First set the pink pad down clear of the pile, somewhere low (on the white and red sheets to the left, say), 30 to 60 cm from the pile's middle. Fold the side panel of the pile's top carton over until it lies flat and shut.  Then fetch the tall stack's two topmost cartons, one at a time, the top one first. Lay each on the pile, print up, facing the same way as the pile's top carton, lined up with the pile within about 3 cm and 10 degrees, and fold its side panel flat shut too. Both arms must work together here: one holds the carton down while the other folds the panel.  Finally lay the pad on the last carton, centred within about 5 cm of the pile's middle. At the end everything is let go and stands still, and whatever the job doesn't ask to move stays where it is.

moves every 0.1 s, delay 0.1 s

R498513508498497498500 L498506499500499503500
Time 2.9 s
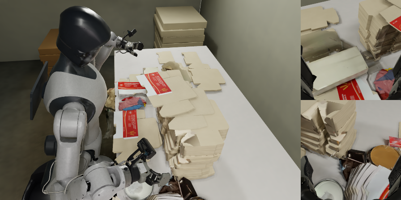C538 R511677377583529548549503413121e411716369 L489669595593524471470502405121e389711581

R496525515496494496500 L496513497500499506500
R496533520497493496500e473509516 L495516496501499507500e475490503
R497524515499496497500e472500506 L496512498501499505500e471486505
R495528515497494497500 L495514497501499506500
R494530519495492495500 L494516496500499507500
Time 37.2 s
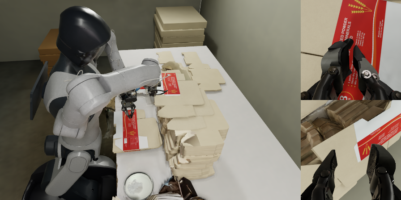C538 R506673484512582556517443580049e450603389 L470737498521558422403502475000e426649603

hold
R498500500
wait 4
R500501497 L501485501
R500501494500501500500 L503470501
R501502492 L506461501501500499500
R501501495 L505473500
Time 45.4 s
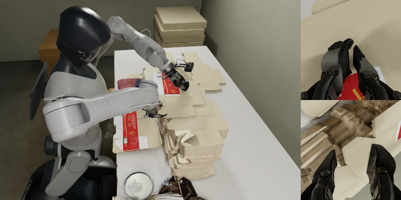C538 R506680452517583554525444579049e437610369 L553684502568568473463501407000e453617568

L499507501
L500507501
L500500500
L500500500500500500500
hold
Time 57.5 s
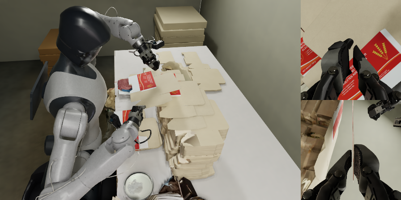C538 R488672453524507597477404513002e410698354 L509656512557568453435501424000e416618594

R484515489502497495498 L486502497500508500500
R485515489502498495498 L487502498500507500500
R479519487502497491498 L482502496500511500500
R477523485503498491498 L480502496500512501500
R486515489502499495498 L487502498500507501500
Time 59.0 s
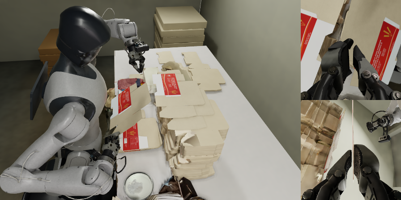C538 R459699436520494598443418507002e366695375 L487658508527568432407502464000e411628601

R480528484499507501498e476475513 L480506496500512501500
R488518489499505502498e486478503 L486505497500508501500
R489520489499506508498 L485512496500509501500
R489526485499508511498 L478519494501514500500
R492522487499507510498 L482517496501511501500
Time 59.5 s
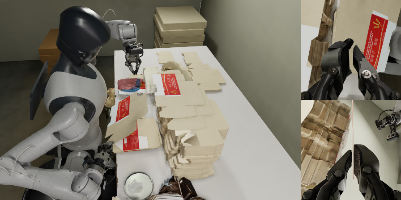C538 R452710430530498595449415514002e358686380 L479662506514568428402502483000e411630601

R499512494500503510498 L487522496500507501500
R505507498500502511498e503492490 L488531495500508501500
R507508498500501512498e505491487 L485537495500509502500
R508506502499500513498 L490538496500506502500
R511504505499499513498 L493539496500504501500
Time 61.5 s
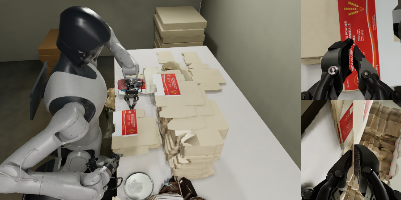C538 R460735429532534588492408539002e365683369 L472720500501569427400503501000e426642602

R500516505488500499498 L495536499
R500507504493500499540e502493495 L494534499
R500500503499500499540e503492493 L494534499
R499500501500499500540 L494525500
R500501500500500500521 L496516501
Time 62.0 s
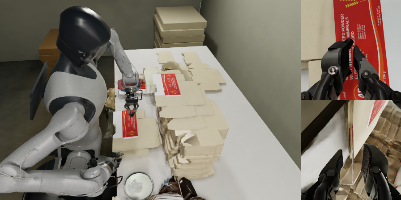C538 R460740430532544584491413549035e366682367 L471736499501569427400503501000e432647600

R509490503498497503508 L499508501
R518478506497495505500 L499505501
R523469508496492503500 L499503500e506495497
R523473513496491504500e549498466 L499503500e506494496
R523476519495491504500e560496464 L498503502
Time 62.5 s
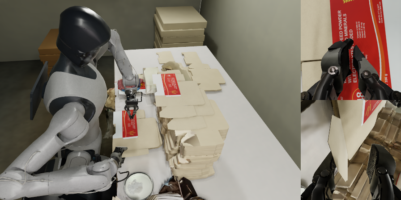C538 R466732433524549584496414551049e376683360 L471739499501568427400502501000e434648599

R518482518496491503500 L498502502
R517484521496491503500 L498502502
R519487525496492505500 L498502502
R516488525496492504500 L499502502
R511496527495492504500 L499502501
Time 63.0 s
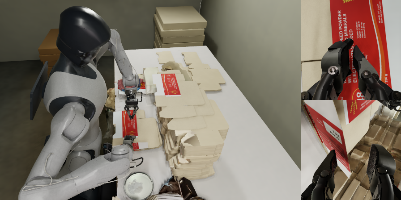C538 R476724443508555583497417555049e405678347 L471739499501568427400502501000e435647599

R509501532495491505500 L498502501
R506503528495491504500 L499502501
R502512526495494502500 L499502501e504496497
R498518527497498500500 L499502501e504495497
R493517519 L499502501
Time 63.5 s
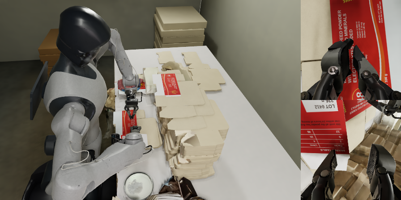C538 R481724457498558581497419558049e436659346 L471739499501568427400502501000e435646599

R493516513 L499502501
R497516512 L499502501
R498517510 L499502501
R498513507 L499501501
R499511504 L499501501
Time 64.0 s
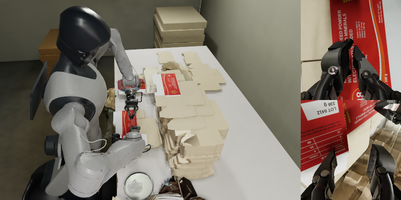C538 R479732464497559580497420559049e449654351 L471739499501568427400502501000e436646598

R500510503 L499502501
R501509503 L499502501
R501507502 L499502501
R500506502 L499502501
R500504501 L499502501
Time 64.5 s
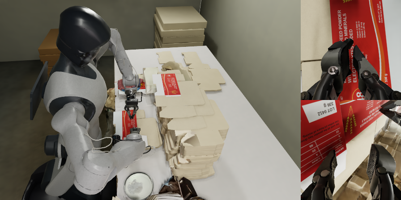C538 R479736465496560580497420559049e453654354 L471739499501568427400502501000e436646598

R500504501 L499502501
R501504501 L499502501
R501505501 L499502501
R501503501 L499502501
R501503500 L499502501
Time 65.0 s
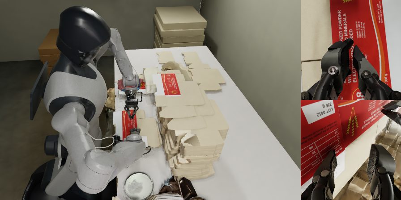C538 R479738466496559581497419559049e454654354 L471739499501568427400502501000e435645598

R501502499 L499502501
R501502499 L499502501
R501502499 L499502501
R501502499 L499502501
R501502499 L499502501
R501502499 L499502501
R502489494 L501478502
R503476489 L504455502
R506466489499502500500 L509438500
R508465490498503499500 L509436500
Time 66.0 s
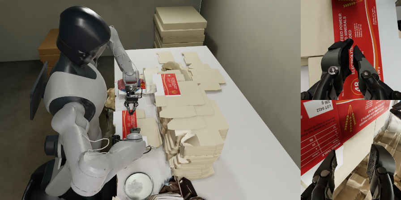C538 R479733462495561579498420561049e449654352 L470729500499569428400500501000e430642600

R509464492498503499500 L508437501
R510463492498503499500 L507437502499501498500
R511463492498504498500 L506437503
R511463493497504498500 L507437504
R511464493497504499500 L509438505500498497500
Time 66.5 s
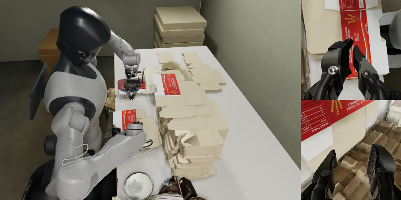C538 R482717457499565576503424565049e438655347 L472699502498569428400499502000e419635602

R512464493496504498500 L511438505500497498500
R512465493496505498500 L518442505499492498500
R512465493496505498500 L525446505500487498500e493489496
R514466493496504499500 L528462504500483498500
R517466493495504499500 L530475502500482498500
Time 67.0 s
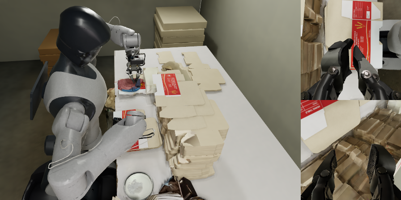C538 R487701453505570571509429570049e435653346 L480673505510569429401499486000e414628600

R520468494495505499500 L528490501500481499500
R521470495495505499500 L528496500500481499500
R524473495495504499500e508465511 L526500499500482499500
R526474496495504499500e508461514 L526502499500482499500
R530479496494504499500 L526502499500482500500
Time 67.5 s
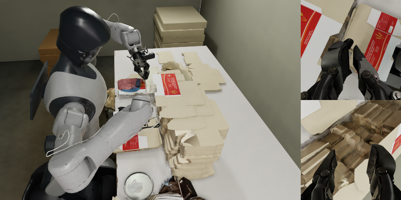C538 R497686450509576565515435574049e439642350 L496669507535569437412501452000e415624598

R531482498495504499500 L526503498500482500500
R533486500496503499500 L528503499500482499500
R534489501496503500500e514468524 L528504499500482500500
R535493502496503500500e515469527 L530505498500481500500
R535496501495503500500 L532506497500481499500
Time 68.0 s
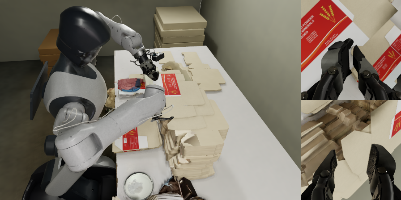C538 R512678449513579559519439577049e445628359 L511671508555569453434501425000e421616592

R531499502497502500500 L533509494500485500500
R527502502498502500500 L533512492500488500500
R523503502 L531512492500489500500
R513502502e506489514 L516507494499494500500
R509504502498500500500e504490512 L513506493
